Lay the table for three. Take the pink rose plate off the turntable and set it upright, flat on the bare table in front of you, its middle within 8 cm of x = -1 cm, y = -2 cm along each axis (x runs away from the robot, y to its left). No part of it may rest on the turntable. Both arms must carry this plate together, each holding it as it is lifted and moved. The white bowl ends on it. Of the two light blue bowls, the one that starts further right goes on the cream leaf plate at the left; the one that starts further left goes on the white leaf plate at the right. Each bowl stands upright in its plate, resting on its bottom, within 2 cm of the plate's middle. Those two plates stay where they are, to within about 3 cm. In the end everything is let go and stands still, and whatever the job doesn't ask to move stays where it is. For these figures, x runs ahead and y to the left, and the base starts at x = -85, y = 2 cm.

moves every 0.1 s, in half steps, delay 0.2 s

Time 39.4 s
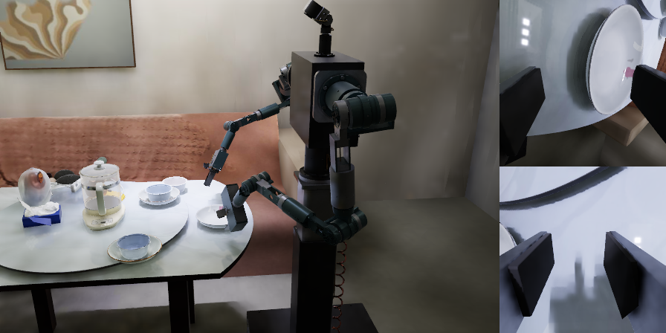C519 R449693735456582462477530593034e549611810 L477695647471573562474431568060e561653544 E490555

R443484548536470528500 Le509500509
R441486546536470528500
R437488548534470528500
R437494552532470526500
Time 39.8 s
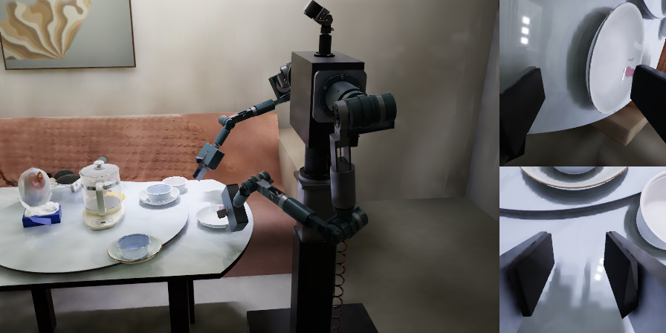C519 R436689745445579473455500589034e544607812 L478695647471573562473431567060e562653545 E490555

R449502543521480517500
R460510534512490507500
R477504517508494504500
R494498502504496504500
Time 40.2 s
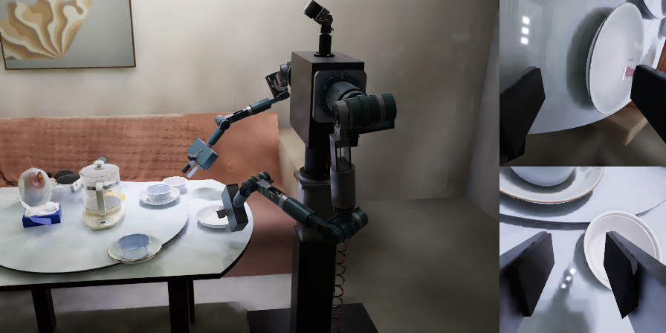C519 R424689756438575478444477580034e540606812 L477695647471573562473431567060e562653545 E490555

hold
hold
hold
hold
